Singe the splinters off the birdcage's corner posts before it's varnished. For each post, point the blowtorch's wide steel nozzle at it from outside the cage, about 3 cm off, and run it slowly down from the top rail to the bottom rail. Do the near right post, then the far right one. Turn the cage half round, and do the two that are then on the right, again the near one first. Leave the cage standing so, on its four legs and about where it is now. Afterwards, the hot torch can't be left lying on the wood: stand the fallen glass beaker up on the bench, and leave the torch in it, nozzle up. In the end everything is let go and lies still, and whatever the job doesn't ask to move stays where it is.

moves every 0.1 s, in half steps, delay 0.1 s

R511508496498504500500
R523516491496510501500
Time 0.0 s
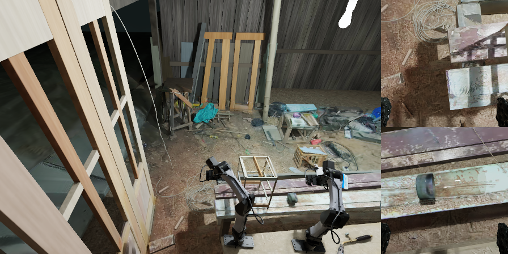C536 R710783483504589546600499492094 L541784493505588547600498493094

R549532478492522500495
R569544468490532500495
R589554454486542501493
R597554444482548502495
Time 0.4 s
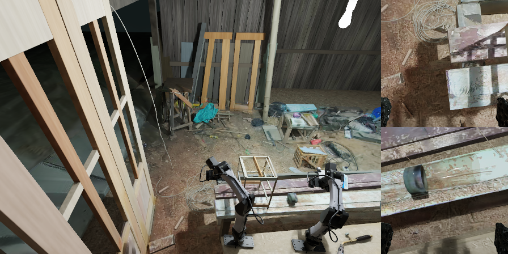C536 R717791480506592538598501481089 L541784493505588547600498493094

R600552437480550502493
R597556436476550505495
R597566436473550509494
R597574434470550512500
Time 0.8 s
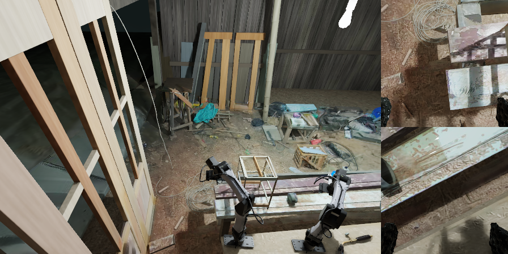C536 R735801469511597523588501453080 L541784493505588547600498493094

R598576429470550514493
R598574427471550516494
R599576423473552516492
R598578419475550517495
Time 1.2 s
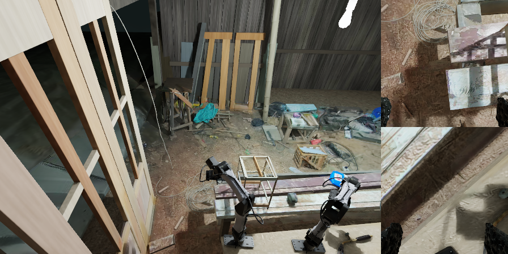C536 R749812460507599508575500434072 L541784493505588547600498493094

R598576417479550516493
R598574417482548514495
R598572419488546511493
R603566422491544506495
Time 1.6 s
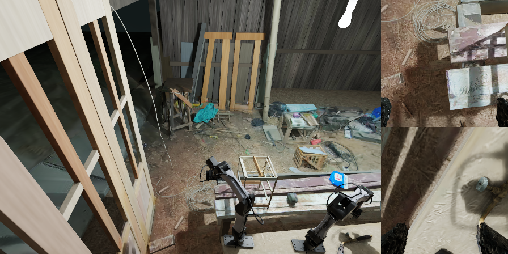C536 R767829445495600497552500415062 L541784493505588547600498493094

R605564424494542501494
R607566423496542499500
R598564427498538498500
R592560430499536496500
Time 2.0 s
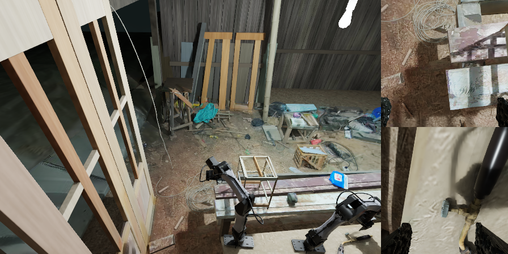C536 R784841433492600497532500405057 L541784493505588547600498493094

R571544447499528496500
R554530463501520496500
R531512482500512498500
R517502494500506500500
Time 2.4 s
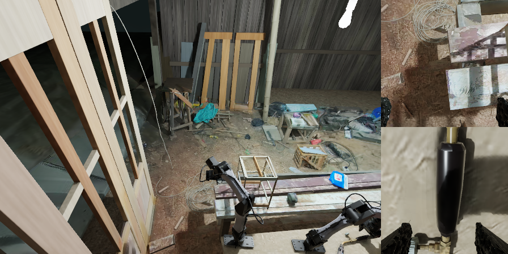C536 R793848426494600498521499402057 L541784493505588547600498493094

R505498497
hold
hold
hold
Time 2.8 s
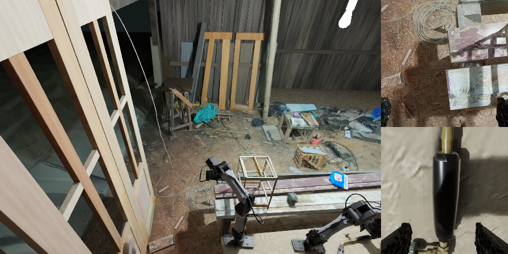C536 R794848426496600498521499402057 L541784493505588547600498493094

hold
R495502497
R491500498
R491500498
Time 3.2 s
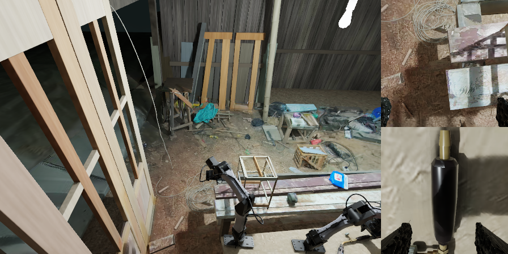C536 R795848425495600498520499402057 L541784493505588547600498493094

R492500500
R494500499
hold
hold
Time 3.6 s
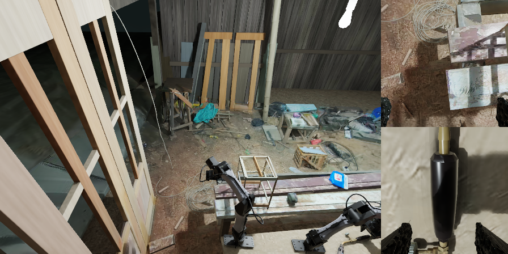C536 R794848425494600498520499402057 L541784493505588547600498493094

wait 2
R491514498499500504500
R485530495500498508500
R478544494498498513500
R472558493497498515500
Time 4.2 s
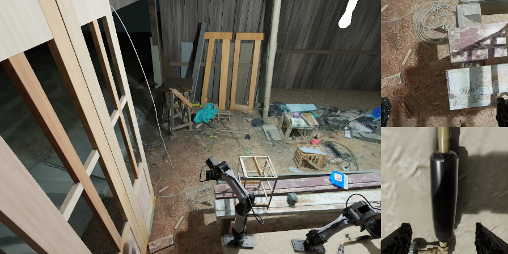C536 R793850425492600498519500402057 L541784493505588547600498493094

R476556495497498515500
R485548497498498511500
R496540499497498507500
R500536498497496505500
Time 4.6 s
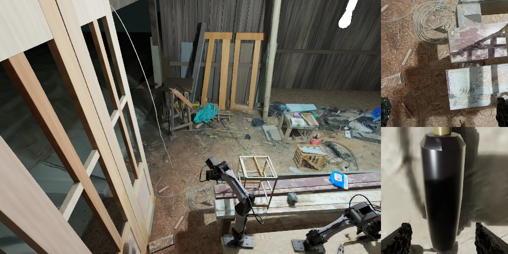C536 R790856424484599497519500402057 L541784493505588547600498493094

R500526498498498502489
R504518499498498500489
R506510499500496498494
R506508499
